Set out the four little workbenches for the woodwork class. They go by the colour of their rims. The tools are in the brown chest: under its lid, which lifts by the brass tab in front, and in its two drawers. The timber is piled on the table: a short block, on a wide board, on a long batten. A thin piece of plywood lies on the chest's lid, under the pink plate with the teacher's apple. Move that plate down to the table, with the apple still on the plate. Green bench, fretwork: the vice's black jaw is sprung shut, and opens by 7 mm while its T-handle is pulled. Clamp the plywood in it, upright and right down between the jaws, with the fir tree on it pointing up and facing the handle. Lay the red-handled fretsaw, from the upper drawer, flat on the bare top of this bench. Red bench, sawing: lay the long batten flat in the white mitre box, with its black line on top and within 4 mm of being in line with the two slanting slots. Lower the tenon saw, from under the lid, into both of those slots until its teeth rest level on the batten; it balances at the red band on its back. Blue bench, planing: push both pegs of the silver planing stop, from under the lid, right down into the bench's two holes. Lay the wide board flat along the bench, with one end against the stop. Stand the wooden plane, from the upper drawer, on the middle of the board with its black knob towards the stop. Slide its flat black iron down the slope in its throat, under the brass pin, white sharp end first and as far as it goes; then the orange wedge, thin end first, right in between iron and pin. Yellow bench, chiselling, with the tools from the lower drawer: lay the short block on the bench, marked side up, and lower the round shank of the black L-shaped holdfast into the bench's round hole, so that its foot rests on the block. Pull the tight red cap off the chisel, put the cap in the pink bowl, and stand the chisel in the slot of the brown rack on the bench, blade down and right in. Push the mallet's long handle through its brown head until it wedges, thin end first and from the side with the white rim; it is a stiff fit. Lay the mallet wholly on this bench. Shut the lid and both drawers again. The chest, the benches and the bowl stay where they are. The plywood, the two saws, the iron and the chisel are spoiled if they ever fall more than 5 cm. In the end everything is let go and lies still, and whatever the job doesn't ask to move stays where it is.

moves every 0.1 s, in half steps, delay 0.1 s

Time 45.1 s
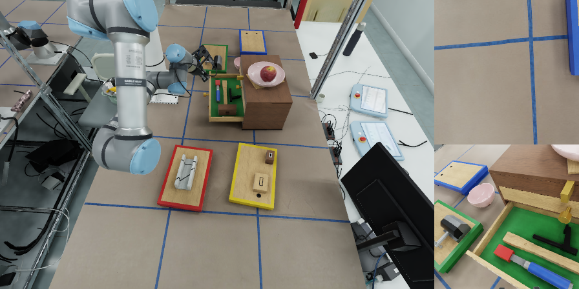C555 R482693498536576554554530421033 L527697740495599510488510401088

R502508502500498500500
R504524504496490500500
R508546508494478498500
R515572509490462499500
R522594509488448497500
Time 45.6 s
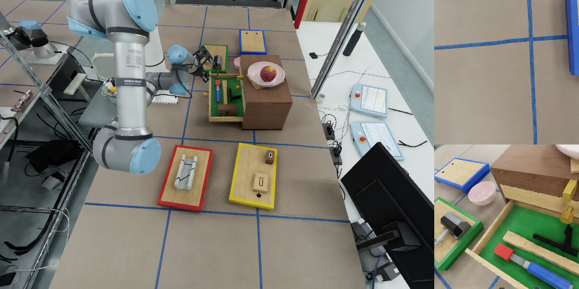C555 R482695499535576554557529423033 L527697740495599510488510401088

R532610506486434495500
R542616498488422495500
R550614489490414493500
R557606477494410492500
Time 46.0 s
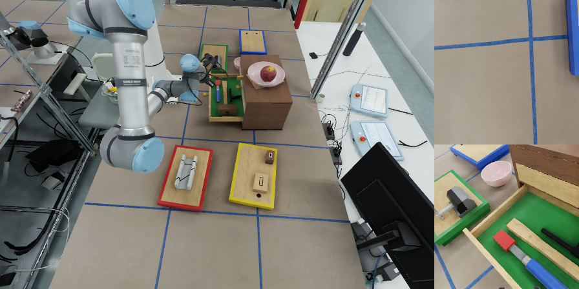C555 R486707499522579557575524439033 L527697740495599510488510401088

R560592465500410492500
R562576455504412492500
R559558447508418492500
R553540445510426491500
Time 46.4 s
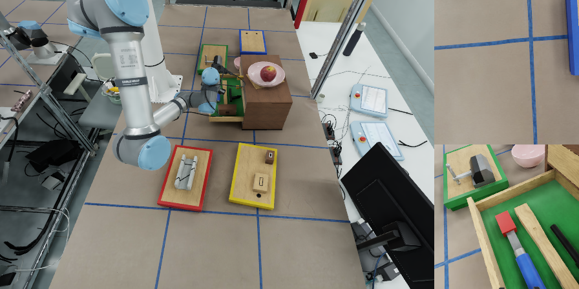C555 R493719496502580561593520470033 L527697740495599510488510401088

R545526450510440493500
R534514460510456495500
R523508473506472498500
R513504485504484498500
